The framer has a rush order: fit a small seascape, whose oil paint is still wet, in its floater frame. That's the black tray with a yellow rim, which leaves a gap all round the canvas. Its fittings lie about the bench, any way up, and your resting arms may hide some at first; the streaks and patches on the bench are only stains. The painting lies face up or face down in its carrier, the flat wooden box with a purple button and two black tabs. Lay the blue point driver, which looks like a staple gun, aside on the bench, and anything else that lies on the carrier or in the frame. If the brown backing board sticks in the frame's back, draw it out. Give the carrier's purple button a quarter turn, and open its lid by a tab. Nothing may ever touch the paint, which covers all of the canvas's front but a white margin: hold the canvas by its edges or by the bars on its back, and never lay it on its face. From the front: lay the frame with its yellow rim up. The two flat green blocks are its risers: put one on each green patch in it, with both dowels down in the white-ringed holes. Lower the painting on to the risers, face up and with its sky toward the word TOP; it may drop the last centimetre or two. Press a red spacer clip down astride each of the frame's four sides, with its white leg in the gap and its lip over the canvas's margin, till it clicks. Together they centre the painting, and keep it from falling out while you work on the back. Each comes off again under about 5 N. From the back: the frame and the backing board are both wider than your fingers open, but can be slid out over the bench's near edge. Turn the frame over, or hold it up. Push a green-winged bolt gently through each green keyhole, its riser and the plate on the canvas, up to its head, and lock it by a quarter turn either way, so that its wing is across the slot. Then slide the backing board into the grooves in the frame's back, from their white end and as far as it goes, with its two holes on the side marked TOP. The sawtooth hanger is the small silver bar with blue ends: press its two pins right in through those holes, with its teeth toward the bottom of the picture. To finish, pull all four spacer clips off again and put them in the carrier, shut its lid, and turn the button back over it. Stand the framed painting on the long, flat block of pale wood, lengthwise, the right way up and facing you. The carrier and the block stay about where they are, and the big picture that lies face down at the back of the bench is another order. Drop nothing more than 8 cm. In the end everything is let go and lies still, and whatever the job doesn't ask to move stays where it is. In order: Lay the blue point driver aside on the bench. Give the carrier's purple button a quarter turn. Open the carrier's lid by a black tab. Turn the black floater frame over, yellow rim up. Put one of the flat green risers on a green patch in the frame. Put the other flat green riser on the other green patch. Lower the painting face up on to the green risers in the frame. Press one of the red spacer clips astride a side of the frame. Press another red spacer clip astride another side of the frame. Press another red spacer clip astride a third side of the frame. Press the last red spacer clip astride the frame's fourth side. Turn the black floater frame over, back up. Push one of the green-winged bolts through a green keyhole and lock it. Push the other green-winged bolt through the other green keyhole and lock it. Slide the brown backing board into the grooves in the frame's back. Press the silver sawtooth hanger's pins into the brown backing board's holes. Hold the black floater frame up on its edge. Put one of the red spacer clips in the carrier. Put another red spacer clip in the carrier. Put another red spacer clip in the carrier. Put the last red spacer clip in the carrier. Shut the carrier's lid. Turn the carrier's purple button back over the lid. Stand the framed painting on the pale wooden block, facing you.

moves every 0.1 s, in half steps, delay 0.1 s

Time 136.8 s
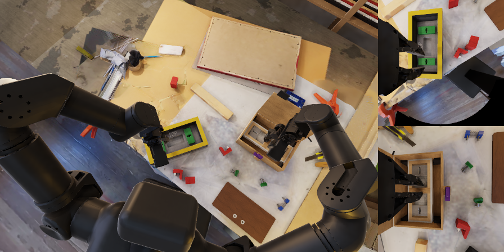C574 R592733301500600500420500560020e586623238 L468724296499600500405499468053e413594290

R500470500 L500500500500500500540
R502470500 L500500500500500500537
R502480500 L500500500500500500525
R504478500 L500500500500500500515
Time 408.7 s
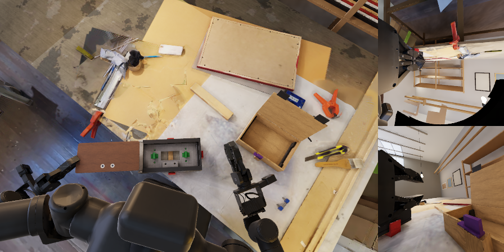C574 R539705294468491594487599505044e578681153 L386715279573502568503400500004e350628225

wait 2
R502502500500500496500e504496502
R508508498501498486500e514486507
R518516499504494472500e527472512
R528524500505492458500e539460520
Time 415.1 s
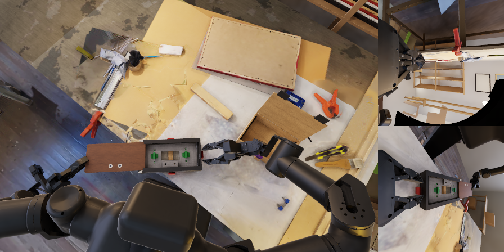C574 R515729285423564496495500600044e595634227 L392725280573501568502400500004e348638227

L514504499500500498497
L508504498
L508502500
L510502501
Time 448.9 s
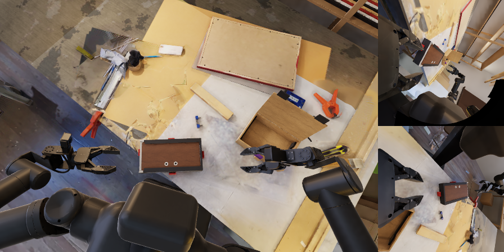C574 R552707276438578503505500600047e602643187 L430714276598518497506453412079e349643220

L497480512540506504500
L499480514538508504500
L501482516538508504500
L503484518538508504500
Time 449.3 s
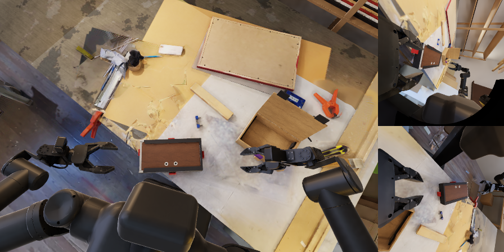C574 R552707276438578503505500600047e602643187 L430710279597523497501484401079e350646216

L505486518538510502500
L509488523538512502500
L513492525538512502500
L520492527538514502500
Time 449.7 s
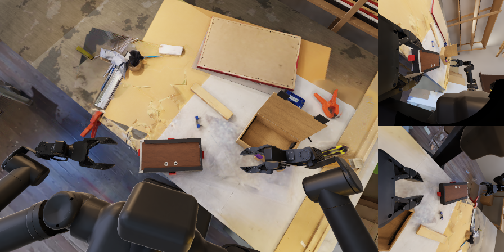C574 R552707276438578503505500600047e602643187 L431707282596527496493511401079e350651217

L522494529536514502500
L528498532536516502500
L534502534534518502500
L536502534532518502500
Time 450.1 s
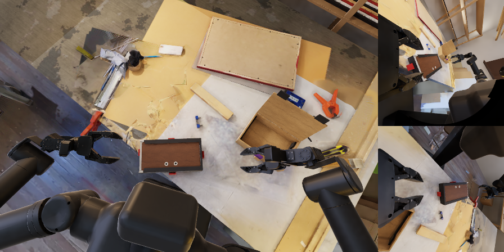C574 R552707276438578503505500600047e602643187 L436707288595530493483533407079e349656223

L530502532526516502500
L525502526520512501500
L515502515512506501500
L511502511510506501500
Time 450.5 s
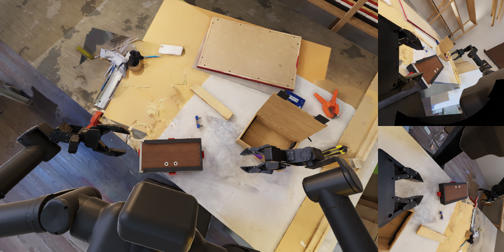C574 R552707276438578503505500600047e602643187 L441708293594533489474548416079e348660233

L513502513512508503500
L513500513510506501500
L511500511508504500500
L510502509508506500500
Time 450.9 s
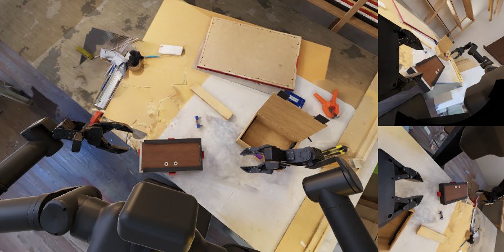C574 R552707276438578503505500600047e602643187 L444708296593534488470554421079e348661238

L510500509508506500500
L508502506508504500500
L508502506506504500500
L506502504
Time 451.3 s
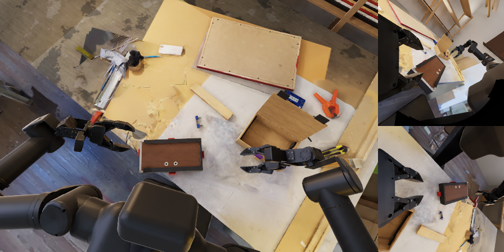C574 R552707276438578503505500600047e602643187 L445709297593535487468557425079e349661241

L504500502
hold
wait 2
L517502517516510503500
L534506532530518504500
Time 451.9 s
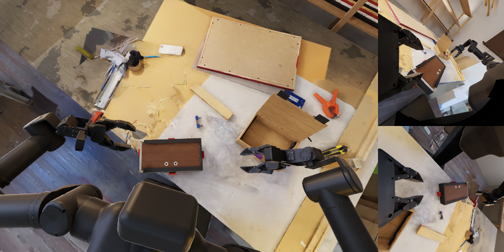C574 R552707276438578503505500600047e602643187 L447710299592537486465561429079e349660246

L540504538534520502500
L538508538534520504500
L538508538534520504500
L538506536534520504500
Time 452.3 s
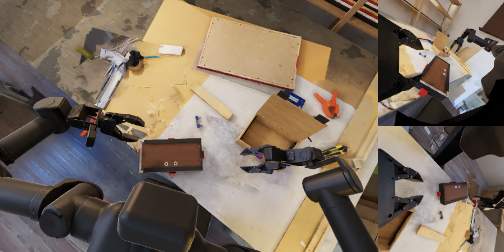C574 R552707276438578503505500600047e602643187 L456711307589542483455576452079e353655263

L536510532534520506500
L536510530534520504500
L536512528532520504500
L536514526532520506500
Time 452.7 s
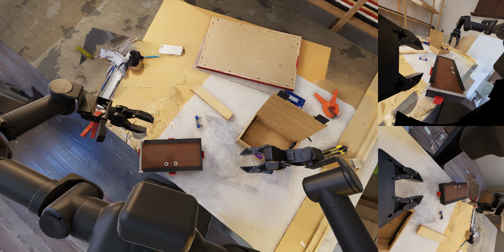C574 R552707276438578503505500600047e602643187 L462712313586548482449583476079e359646277

L537512522534520504500
L537512518534520504500
L539512514532520504500
L541512513532520502500
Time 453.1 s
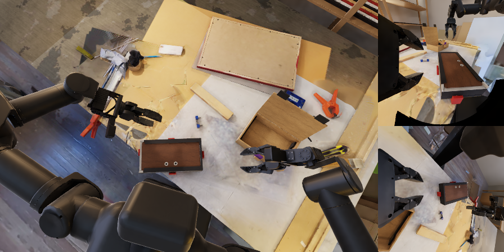C574 R552707276438578503505500600047e602643187 L471716318581556483444583508079e366640286

L539512510532520502500
L538514508532520504500
L540514506532520504500
L540514504532522502500
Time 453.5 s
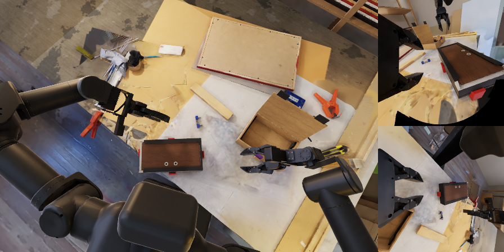C574 R552707276438578503505500600047e602643187 L477719321578561486445577533079e371637291

L540514502532522502500
L540514502532520504500
L538516500532520504500
L538516500534520502500
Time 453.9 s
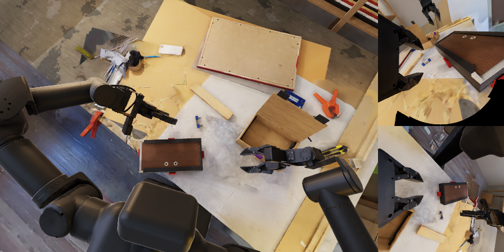C574 R552707276438578503505500600047e602643187 L486722323574567491451562561079e377635295

L538516498532520502500
L538516498532520504500
L538516500532520504500
L538516498532520502500
